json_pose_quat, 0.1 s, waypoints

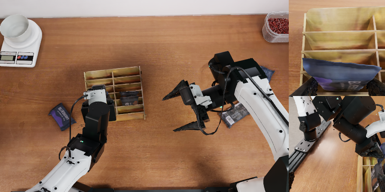R 218 -32 256, -25 92 -31, 96 29 6, 86. L 325 194 113, 86 8 -50, 9 -100 -1, 48. Camera 15 35 901, 37 1 -93, -1 -100 -2
{"right": {"position": [0.218, -0.032, 0.256], "rotation": [0.457, -0.471, -0.659, -0.368], "gripper": 0.086}, "left": {"position": [0.325, 0.194, 0.113], "rotation": [0.025, -0.866, -0.036, -0.498], "gripper": 0.048}}

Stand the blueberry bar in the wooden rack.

{"right": {"position": [0.219, -0.032, 0.256], "rotation": [0.454, -0.473, -0.658, -0.370], "gripper": 0.087}, "left": {"position": [0.325, 0.195, 0.114], "rotation": [0.026, -0.866, -0.037, -0.498], "gripper": 0.043}}
